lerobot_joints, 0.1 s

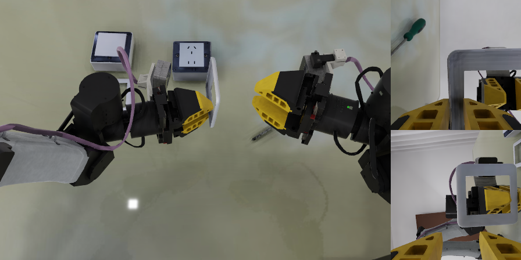R joints 14 67 26 35 -54 89, 269 -105 232, 37 93 -5, -7 -3 -100, 32. L joints -33 104 38 58 45 -87, 293 -24 151, 20 -97 -9, 7 -8 99, 12. Camera -22 4 730, 43 -1 -90, -3 -100 0
{"right_j1.pos": 14.0, "right_j2.pos": 67.0, "right_j3.pos": 26.1, "right_j4.pos": 35.2, "right_j5.pos": -53.9, "right_j6.pos": 88.6, "right_grip.pos": 34, "left_j1.pos": -33.4, "left_j2.pos": 104.2, "left_j3.pos": 38.2, "left_j4.pos": 58.0, "left_j5.pos": 44.5, "left_j6.pos": -87.3, "left_grip.pos": 12}

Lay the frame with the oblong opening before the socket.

{"right_j1.pos": 16.5, "right_j2.pos": 68.5, "right_j3.pos": 27.2, "right_j4.pos": 40.6, "right_j5.pos": -52.1, "right_j6.pos": 89.9, "right_grip.pos": 34, "left_j1.pos": -33.4, "left_j2.pos": 105.5, "left_j3.pos": 38.6, "left_j4.pos": 66.5, "left_j5.pos": 47.7, "left_j6.pos": -90.2, "left_grip.pos": 0}
